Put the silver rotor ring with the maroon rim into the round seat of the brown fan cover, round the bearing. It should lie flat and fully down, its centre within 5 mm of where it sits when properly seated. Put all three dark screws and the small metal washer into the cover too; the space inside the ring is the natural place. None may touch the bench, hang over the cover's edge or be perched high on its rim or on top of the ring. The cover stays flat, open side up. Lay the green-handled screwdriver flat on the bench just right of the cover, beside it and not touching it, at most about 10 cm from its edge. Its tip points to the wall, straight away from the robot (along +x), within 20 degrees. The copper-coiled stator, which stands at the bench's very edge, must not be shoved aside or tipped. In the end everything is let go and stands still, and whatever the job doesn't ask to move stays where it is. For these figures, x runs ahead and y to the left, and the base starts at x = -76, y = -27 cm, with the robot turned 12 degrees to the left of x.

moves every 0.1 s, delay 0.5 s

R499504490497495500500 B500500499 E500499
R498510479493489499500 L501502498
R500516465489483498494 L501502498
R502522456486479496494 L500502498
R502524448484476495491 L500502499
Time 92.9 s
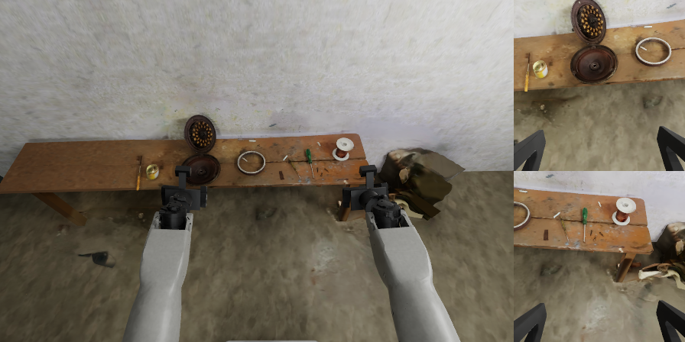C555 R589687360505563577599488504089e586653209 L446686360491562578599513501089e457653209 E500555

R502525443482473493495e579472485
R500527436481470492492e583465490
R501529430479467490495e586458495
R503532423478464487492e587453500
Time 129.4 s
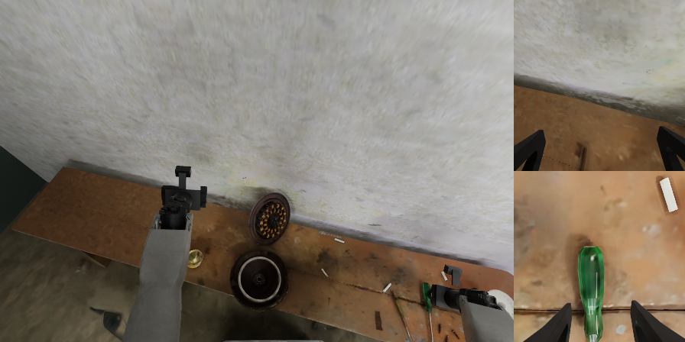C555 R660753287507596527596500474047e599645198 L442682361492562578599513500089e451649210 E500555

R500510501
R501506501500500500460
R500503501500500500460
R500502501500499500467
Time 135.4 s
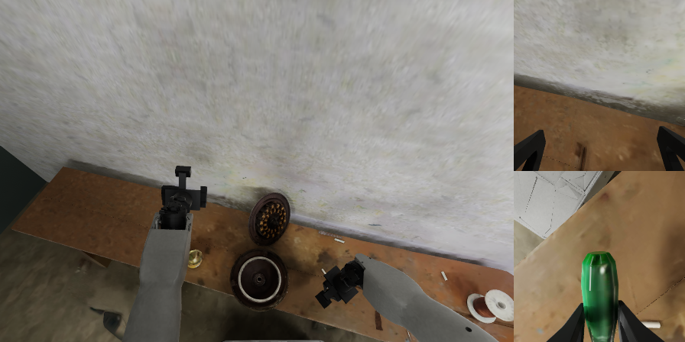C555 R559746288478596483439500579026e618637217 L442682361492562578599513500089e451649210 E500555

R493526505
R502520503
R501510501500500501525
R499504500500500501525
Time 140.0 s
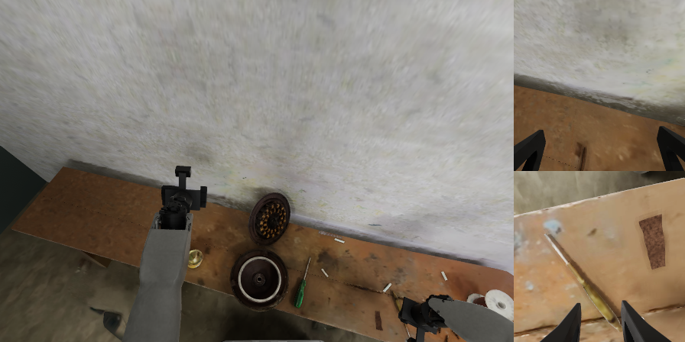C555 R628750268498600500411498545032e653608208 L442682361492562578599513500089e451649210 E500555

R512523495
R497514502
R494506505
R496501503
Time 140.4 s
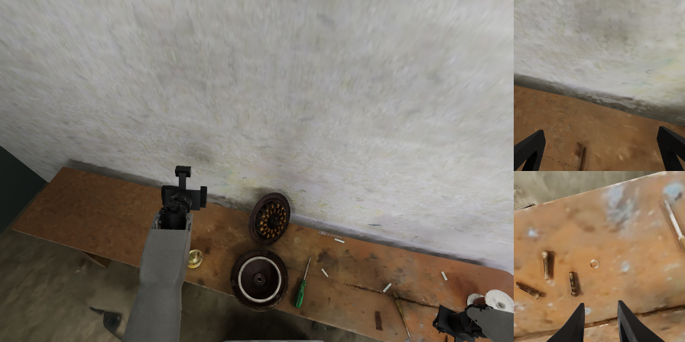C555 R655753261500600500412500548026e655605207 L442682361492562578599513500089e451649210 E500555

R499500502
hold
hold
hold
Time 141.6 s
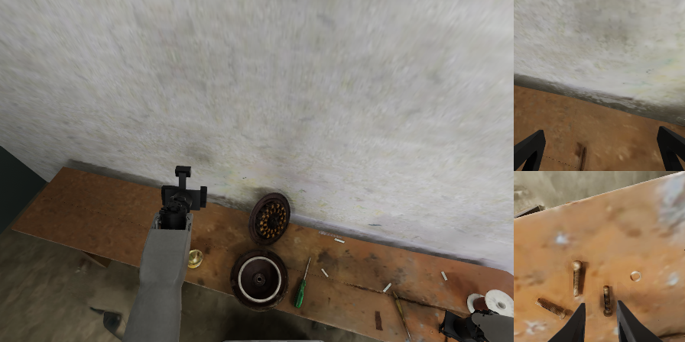C555 R661760260500600500413500549025e651610208 L442682361492562578599513500089e451649210 E500555

R499506500
R498505500
R498504500500500500475
R498503500500500500475
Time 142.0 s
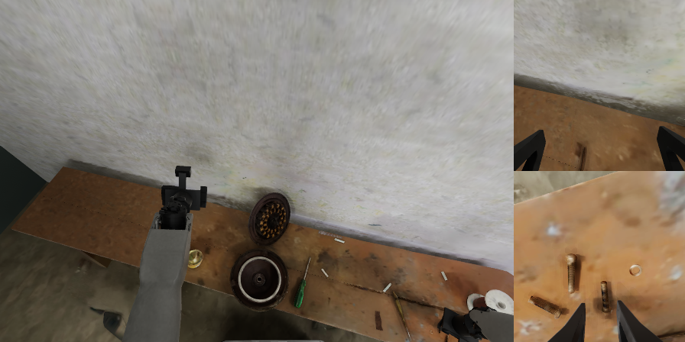C555 R661762261499600500414500551025e650612210 L442682361492562578599513500089e451649210 E500555

R498502500500500500490
R499502500500500500494
R498502500500500500494
R498502500500500500494
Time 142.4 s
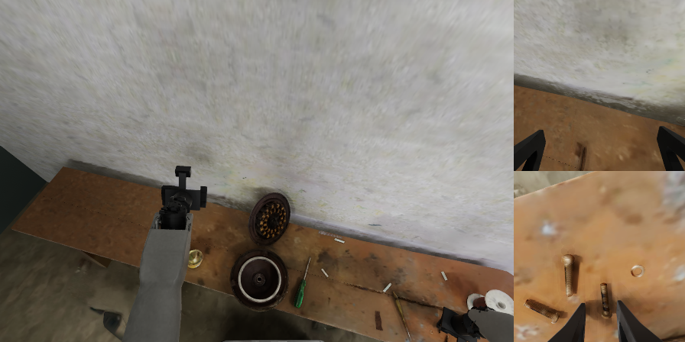C555 R661763262499600500414499552018e648613210 L442682361492562578599513500089e451649210 E500555

R499502500
R499502499
R499502500
R499502500
R499502500
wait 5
R494489500
R489477501
R470473505
R464474505
R449483506
R437490509
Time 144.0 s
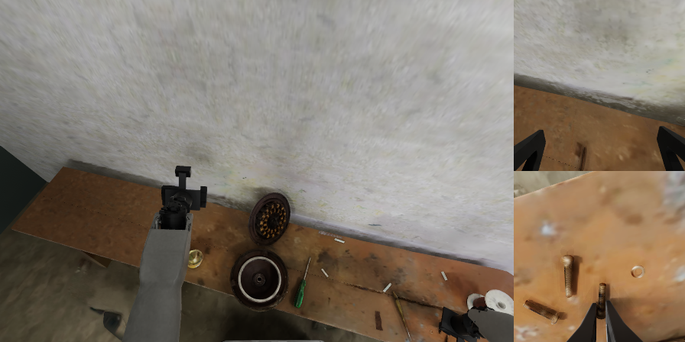C555 R660763262499600500414500552008e649613210 L442682361492562578599513500089e451649210 E500555

R428496510
R427498509
R429497511
R430497512
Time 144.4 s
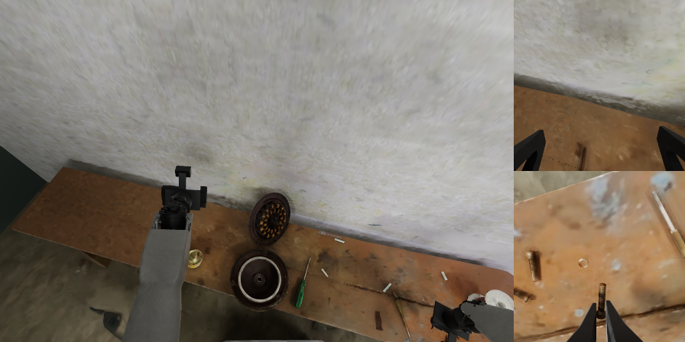C555 R648753266500600500414500552008e653607208 L442682361492562578599513500089e451649210 E500555

R429496514
R429496515
R429496514
R429496513
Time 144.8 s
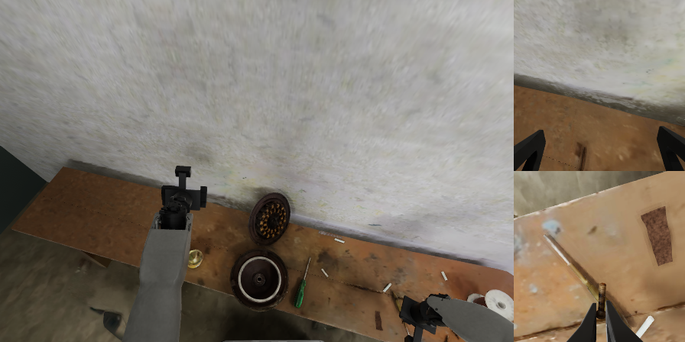C555 R622751269500600499414500551008e650611208 L442682361492562578599513500089e451649210 E500555

R429496514
R429496514
R428496515
R428496514
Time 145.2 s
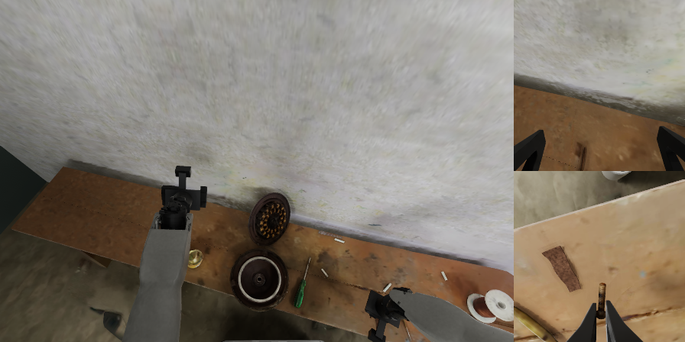C555 R595749274500600499414500551008e642620210 L442682361492562578599513500089e451649210 E500555

R428495514
R430496514
R431497514
R431496515
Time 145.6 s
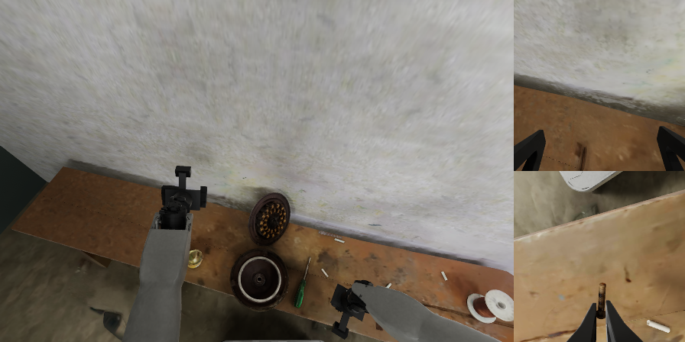C555 R568748279500600499414500551008e629631214 L442682361492562578599513500089e451649210 E500555

R430495515
R430495514
R430498514
R433499513
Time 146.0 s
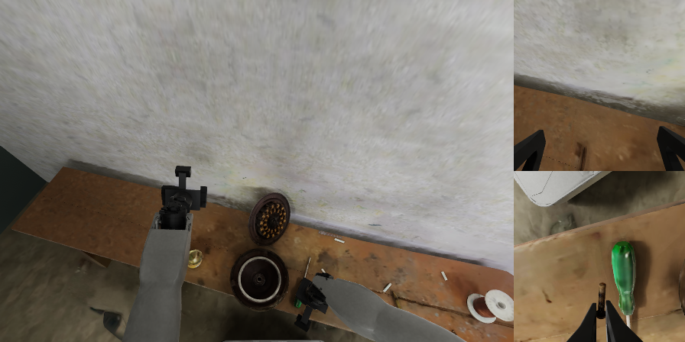C555 R541746284499600500414499551008e612640220 L442682361492562578599513500089e451649210 E500555

R457500508
R470513506
R476529505
R488534504
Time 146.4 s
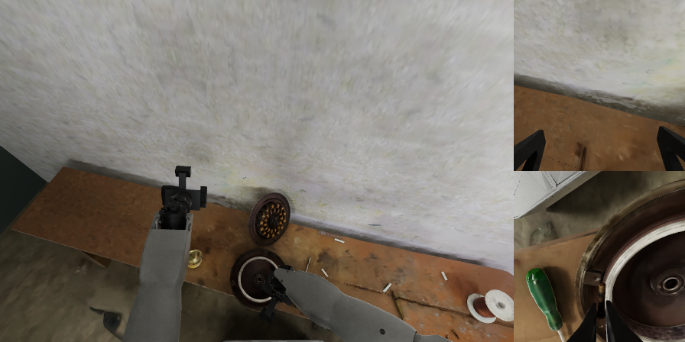C555 R514744289499600500414499551008e592645227 L442682361492562578599513500089e451649210 E500555

R492526502
R496514502500500501518
R499506500500500500518
R501502499500499500514
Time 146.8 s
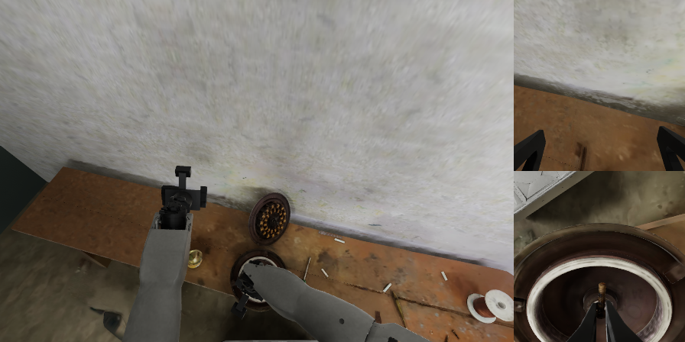C555 R495747293498600500414498551008e575647232 L442682361492562578599513500089e451649210 E500555

R502502500
R503502500
R502502500
hold
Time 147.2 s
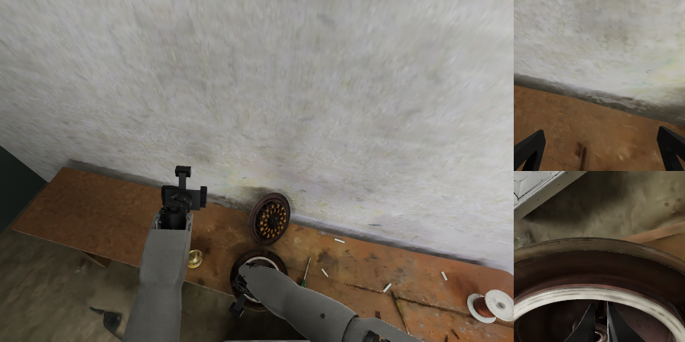C555 R493755294499600500415500552016e566647234 L442682361492562578599513500089e451649210 E500555

hold
hold
hold
hold
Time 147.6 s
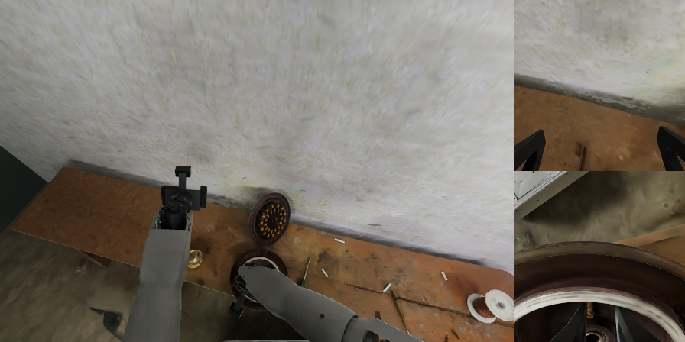C555 R493755293499600500414500552023e566647234 L442682361492562578599513500089e451649210 E500555

R502488499
R505475498
R525472494
R527486495
R543491489
R555496485498501498500
R541498488
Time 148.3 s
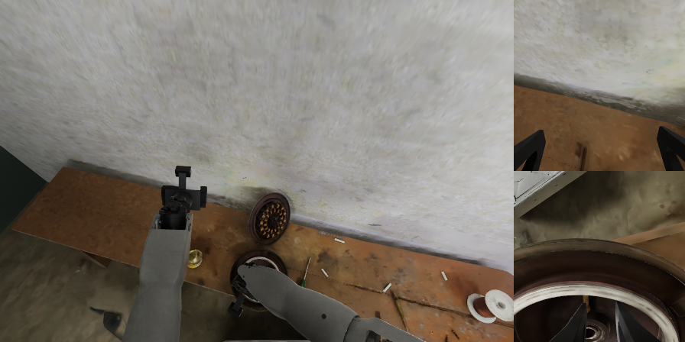C555 R491752294498600501414498550023e569647234 L442682361492562578599513500089e451649210 E500555

R554507488
R561506486
R543504488
R551506487
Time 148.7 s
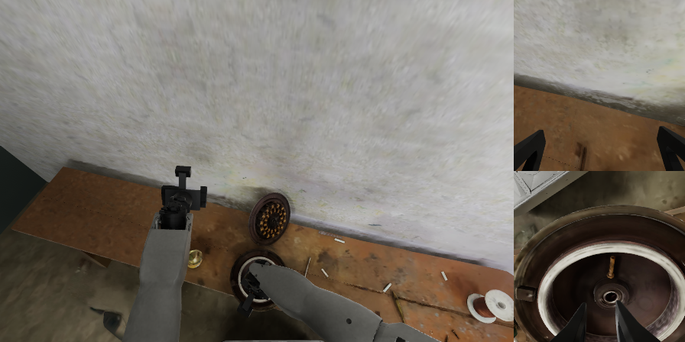C555 R501743293497600501413497550023e582646231 L442682361492562578599513500089e451649210 E500555

R562507486
R569505483500499499500
R578507481
R580508481
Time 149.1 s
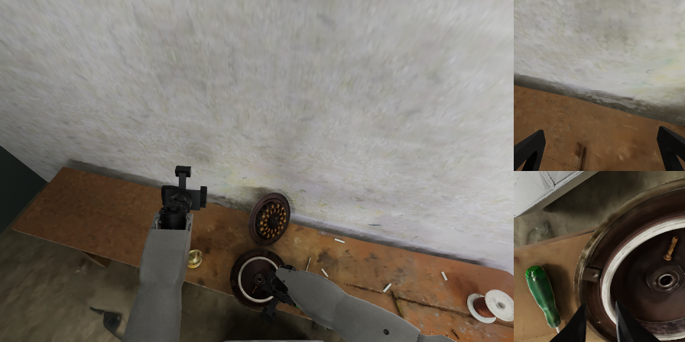C555 R520743288498600500414498550023e598644225 L442682361492562578599513500089e451649210 E500555

R576506482
R574505482
R574505482
R574505481
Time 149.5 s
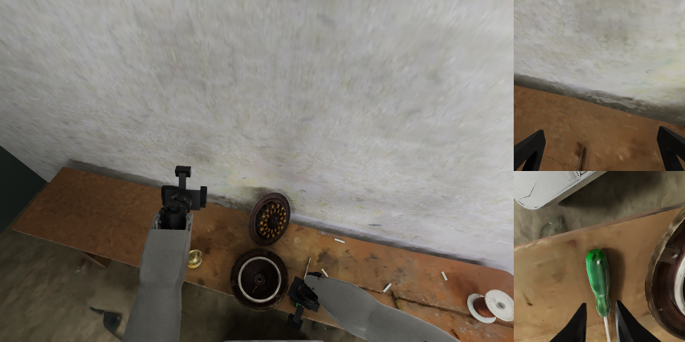C555 R541745283497600501413497549023e614639219 L442682361492562578599513500089e451649210 E500555

R574505482499499499500
R576505482
R576505483
R576505482
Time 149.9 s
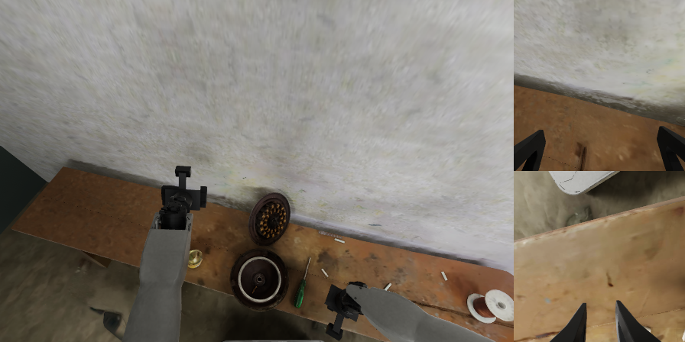C555 R569747277498600501413498550023e631629213 L442682361492562578599513500089e451649210 E500555

R575505481
R575505481
R576505482
R576504483
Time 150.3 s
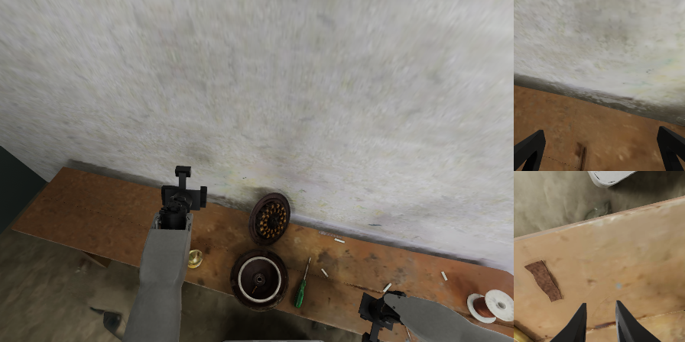C555 R595748271496600501412496548023e644618209 L442682361492562578599513500089e451649210 E500555

R575506483
R574507483
R565512485
R555516486
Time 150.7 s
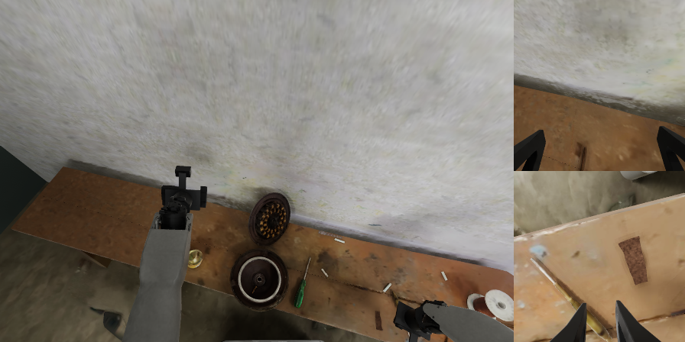C555 R621750265496600501413496549023e653608206 L442682361492562578599513500089e451649210 E500555

R536519491
R516522495
R500515502
R497507503
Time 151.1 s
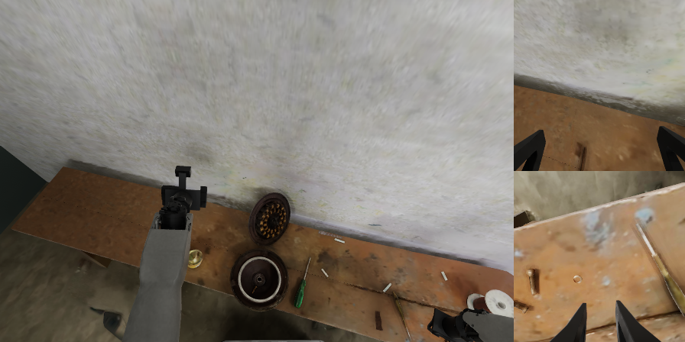C555 R649752259497600501413497549023e656603205 L442682361492562578599513500089e451649210 E500555

R499502502
R503500501
R504500502
R503501501
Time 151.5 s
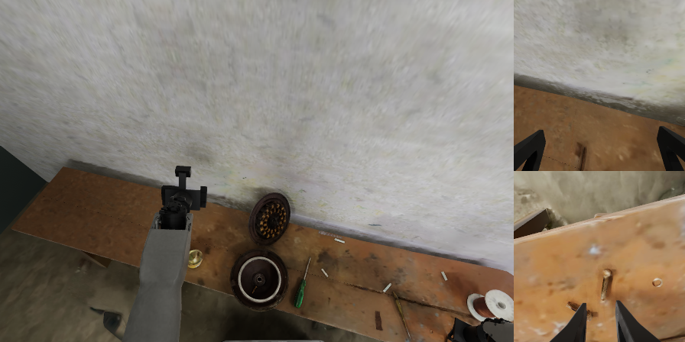C555 R663758254499600499413500549023e654606206 L442682361492562578599513500089e451649210 E500555

hold
hold
hold
hold
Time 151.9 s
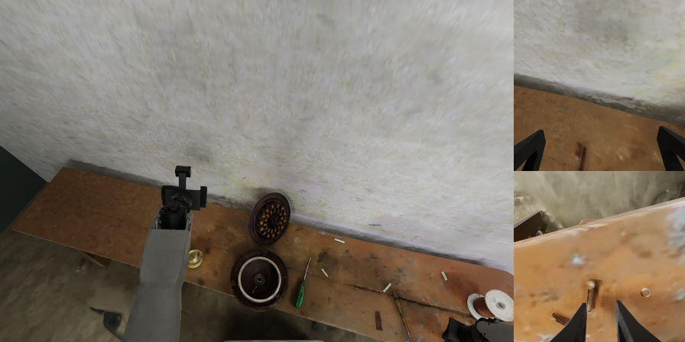C555 R661760254498600500413498549023e653608206 L442682361492562578599513500089e451649210 E500555

R500502499500503499500
R500502498500507499500
R499503496500510500500
R499504495500512500500
R499505491499514500500
R497507490499515500500
